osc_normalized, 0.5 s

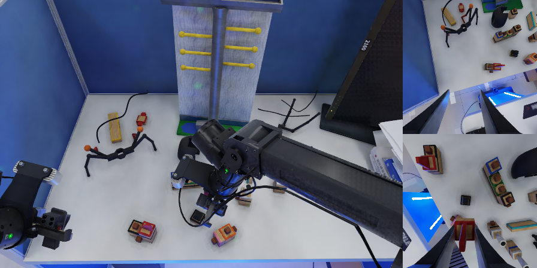R 291 -35 126, 11 22 -97, 91 -40 1, 31. L 221 264 216, 55 -17 -82, -29 -96 0, 50. Camera -2 2 703, 65 -3 -76, -3 -100 1

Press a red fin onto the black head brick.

[-0.031, 0.395, 0.045, 0.003, -0.004, 0.078, 1.00, 0.000, 0.000, 0.000, 0.000, 0.000, 0.000, -0.15]
